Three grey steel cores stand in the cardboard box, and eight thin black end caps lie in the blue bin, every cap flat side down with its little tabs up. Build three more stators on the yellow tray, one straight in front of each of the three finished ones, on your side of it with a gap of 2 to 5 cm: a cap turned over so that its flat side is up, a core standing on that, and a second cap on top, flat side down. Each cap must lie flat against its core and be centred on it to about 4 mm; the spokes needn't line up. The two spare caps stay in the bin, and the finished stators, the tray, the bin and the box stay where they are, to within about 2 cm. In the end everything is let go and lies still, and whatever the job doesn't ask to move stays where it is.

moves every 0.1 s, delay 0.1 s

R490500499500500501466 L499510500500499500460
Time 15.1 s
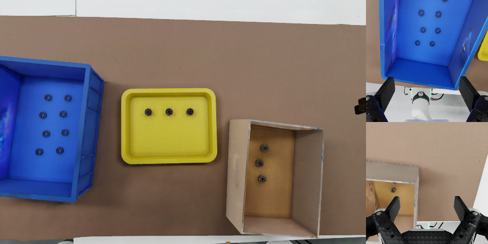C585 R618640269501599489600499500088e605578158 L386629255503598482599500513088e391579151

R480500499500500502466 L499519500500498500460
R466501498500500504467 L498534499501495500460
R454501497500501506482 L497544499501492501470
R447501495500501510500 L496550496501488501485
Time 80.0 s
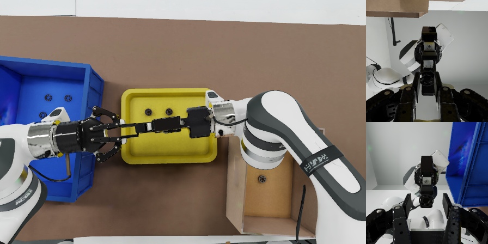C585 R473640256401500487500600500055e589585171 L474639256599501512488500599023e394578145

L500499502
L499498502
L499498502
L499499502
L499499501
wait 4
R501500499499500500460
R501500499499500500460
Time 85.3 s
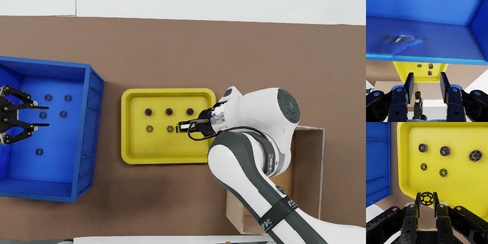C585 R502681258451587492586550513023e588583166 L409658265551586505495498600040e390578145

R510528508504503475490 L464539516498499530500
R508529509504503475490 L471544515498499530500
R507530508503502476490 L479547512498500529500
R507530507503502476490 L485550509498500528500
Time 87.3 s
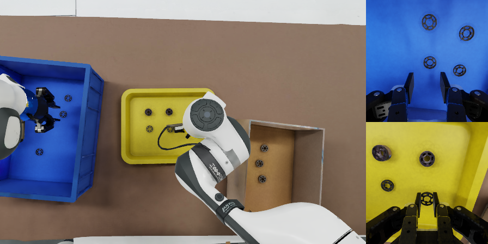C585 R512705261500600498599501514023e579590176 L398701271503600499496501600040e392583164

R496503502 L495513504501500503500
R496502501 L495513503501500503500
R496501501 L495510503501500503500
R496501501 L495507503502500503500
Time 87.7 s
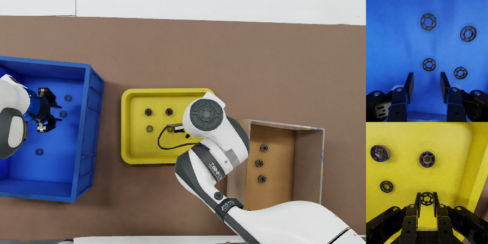C585 R512706261500600498599501514023e578590176 L398704271503600499496502600040e392584165

R496501501 L495505503502500503500
R496501501 L495503503502500503500
R497501501 L495503502501500503500
R498502500 L495503502501500503500
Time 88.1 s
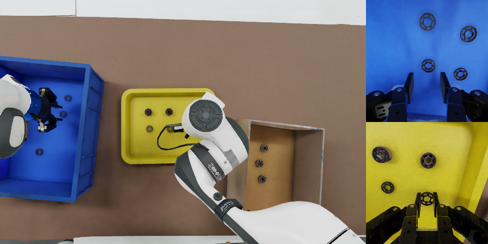C585 R511706261499600499599501513023e578590176 L398704272503600499496501600040e392584166

L495503502501500503500
L495503502501500503500
R502501500 L495503502501500503500
L496503502501500503500
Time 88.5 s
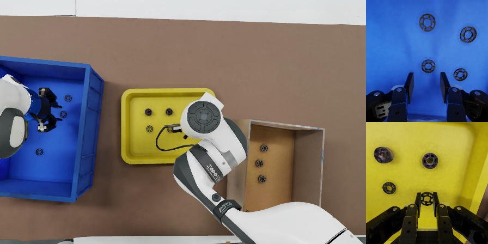C585 R511706261500600499599500513023e578590176 L397704272502600499496501600040e392584166

L497503502
L499502501
hold
hold
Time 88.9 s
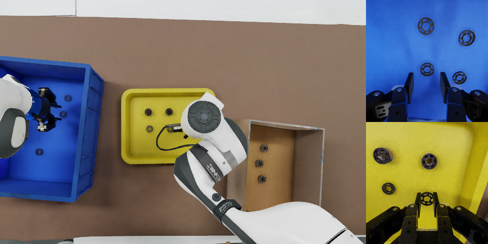C585 R511707261500600500599500513023e578590176 L396705272500600499496501600040e392584166

hold
hold
hold
hold
hold
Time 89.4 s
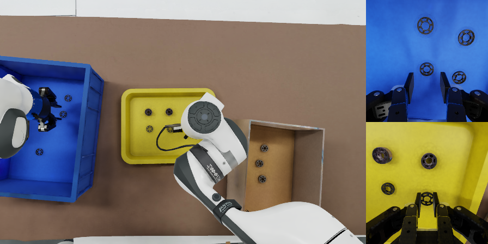C585 R511707261500600500599500513023e578590176 L396705272500600500496500600040e392584166

R500502499
R500504499
R501507499
R501508499
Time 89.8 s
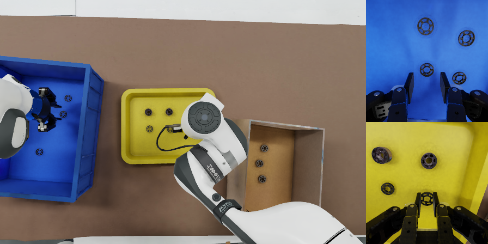C585 R511707261500600500599500513023e578590176 L396705272500600500496500600040e392584166

R500510499
R500510500
R499511500
R499511501
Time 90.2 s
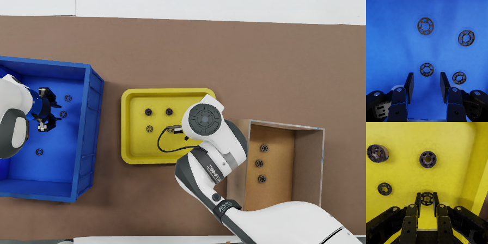C585 R512710260500600500599500513023e578590176 L396705272500600500496500600040e392584166

R499509501
R499506502
R498505502
R498504503
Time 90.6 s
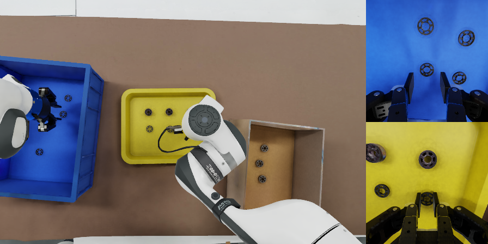C585 R512711260500600500599500513023e577591177 L396705272500600500496500600040e392584166

R498504503
R498503503
R498503503
R498502503
R498502503
R498502503
R498502503
R497502503
R497502503
R497502503
R498501503
R498500503
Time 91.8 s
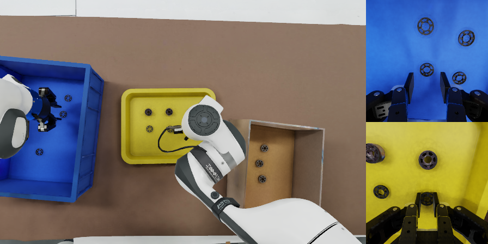C585 R512712260500600500599500513023e577591177 L396705272500600500496500600040e392584166

R498500503
R498499503
R498499503
R498500503
R498500502
R499500502
R499500502
R499499502
R499499502
R498499502
R499500502
R499500501
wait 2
R499499501500500499520
R499499501500500499520
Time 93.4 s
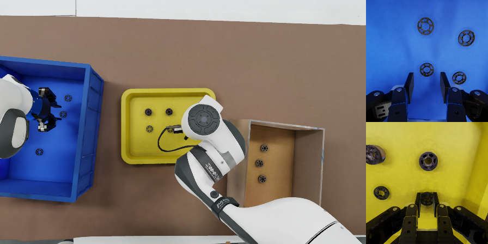C585 R512712261500600500599500513023e577591178 L396705272500600500496500600040e392584166

R499499501500500500520
R499500501500500500514
hold
hold
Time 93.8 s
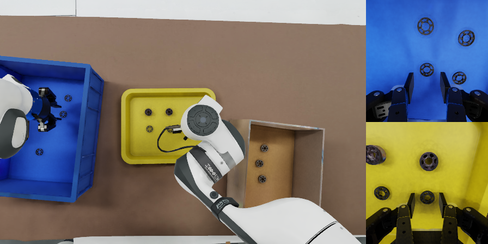C585 R512712261500600500599500513043e577592178 L396705272500600500496500600040e392584166

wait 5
R500490500
R500480500
R507465495
R515453487
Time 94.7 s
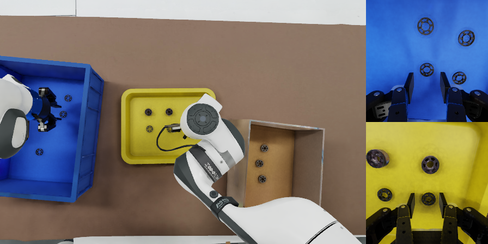C585 R511711262499600501599501513044e577591177 L396705272500600500496500600040e392584166

R525446479499497499500
R532443472499495500500
R538447467499490501500
R543452462498486502500
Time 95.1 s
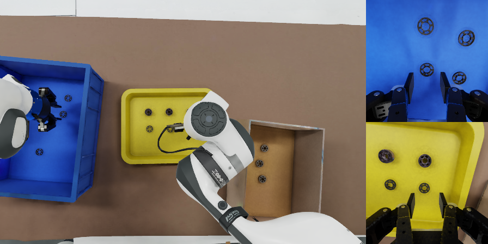C585 R515695261500600503599499515044e582586170 L396705272500600500496500600040e392584166

R545456459498482503500
R544458458498479504500
R542459457498476504500
R541459456499473505500
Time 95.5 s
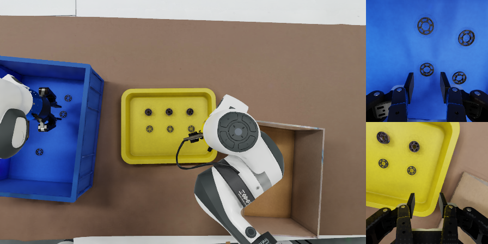C585 R525684256500600504595499530044e589580160 L396705272500600500496500600040e392584166

R539459456499472505500
R539459456499471506500
R539462456499471506500
R538465456499470506500
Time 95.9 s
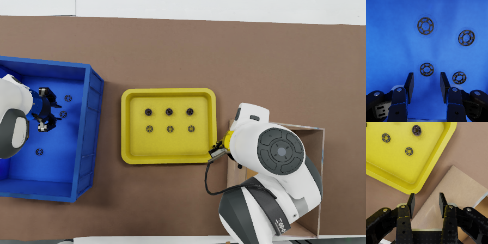C585 R535672250497600505584500554044e597577147 L396705272500600500496500600040e392584166

R538471455499470506500
R538477454499470506500
R538484453499470506500
R538490452499470507500
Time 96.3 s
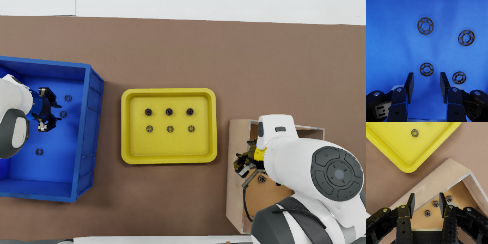C585 R547663243495600505565500576044e605576134 L396705272500600500496500600040e392584166

R537495451499470507500
R536499450499469508500
R535501449499469508500
R535502449500469508500
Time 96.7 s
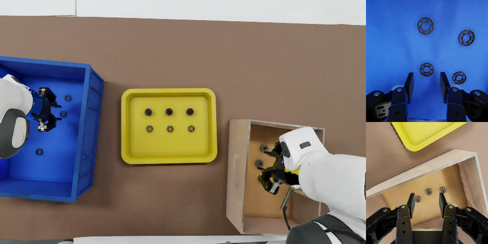C585 R561660234491600502538501592044e614578123 L396705272500600500496500600040e392584166

R534508451501469508500
R533513452501469507500
R529525457502469506500
R524534461502470505500
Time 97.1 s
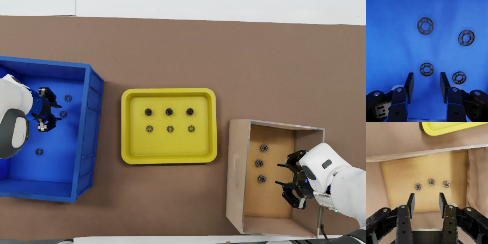C585 R572663226485599499512503599044e621581115 L396705272500600500496500600040e392584166

R515543468502473504500
R508547475502476504500
R502550481503481504500
R500551484502484504500
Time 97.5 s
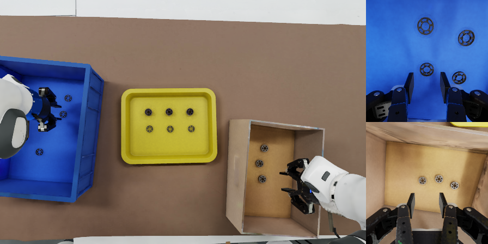C585 R577675221484599496490502599044e626583112 L396705272500600500496500600040e392584166

R500551486502488503500
R500550488501490503500
R500537490501493502500
R500532491500494501500
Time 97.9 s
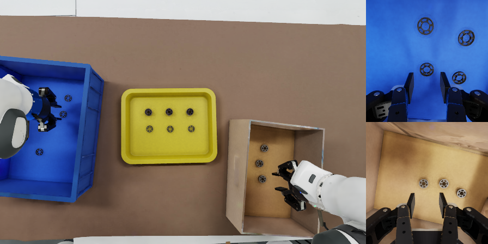C585 R577688219482598496483500598044e627583114 L396705272500600500496500600040e392584166

R500529492500495501500
R499522493500496501500
R499521493500496501500
R499519493500496501500
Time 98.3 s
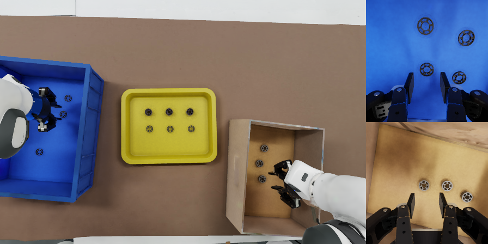C585 R577694219482598496482501598044e626581117 L396705272500600500496500600040e392584166

R499518493501496501500
R499517492501496502500
R499516492500496502500
R499515492500496502500
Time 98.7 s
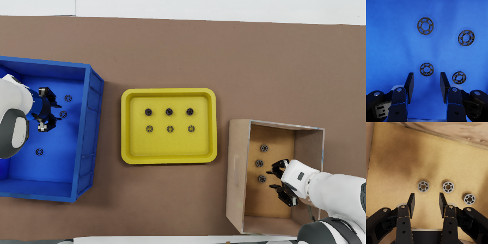C585 R577698219483598496482500598044e625581119 L396705272500600500496500600040e392584166

R499515492500496502500
R498515493500497501500
R498515492500497501500
R498515492500497501500
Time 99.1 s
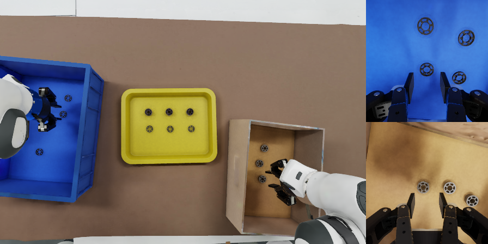C585 R577700219483598496482500598044e624580121 L396705272500600500496500600040e392584166

R498512492500497502500
R498509492500497502500
R498507492500497502500
R498505492500496502500
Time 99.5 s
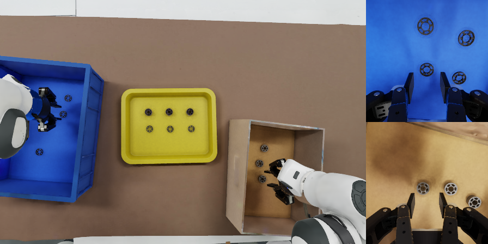C585 R578702219483599496482501598044e623580123 L396705272500600500496500600040e392584166

R498505492500496502500
R498505492500497502500
R498505492500497502500
R498505492500497502500
R498505492500497502500
R498505492500497502500
R498505492500497502500
R498504493500497502500
R498502494
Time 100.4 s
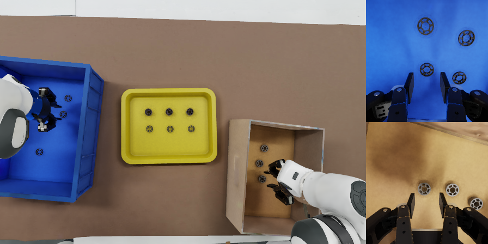C585 R578703218483598496480501598044e623580123 L396705272500600500496500600040e392584166

R498500497
R498498498
R498498499
R498498498
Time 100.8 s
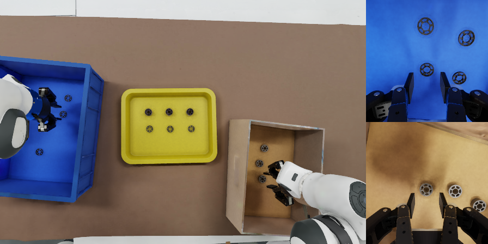C585 R578704217483598496478501598044e623580123 L396705272500600500496500600040e392584166

R498498498
R498498498
R498498498
R498498499
R498498499
R498498499
R497501498
R496504497
R496506497
R496507497
R495508498
